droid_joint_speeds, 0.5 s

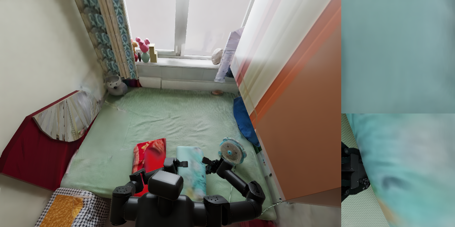R joints -38 -71 64 -104 -21 36 42, 386 -334 93, 11 28 -95, 94 -33 1, 0. L joints -36 7 -69 -90 -30 67 -65, 363 -79 73, 0 -27 -96, -100 -2 0, 82. Camera -72 -18 1429, 65 3 -76, 7 -100 1

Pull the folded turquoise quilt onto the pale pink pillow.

[0.00, 0.00, 0.00, 0.01, 0.01, -0.01, 0.00, 1.00, -0.04, 0.02, -0.04, -0.01, 0.13, 0.02, 0.09, 0.00]
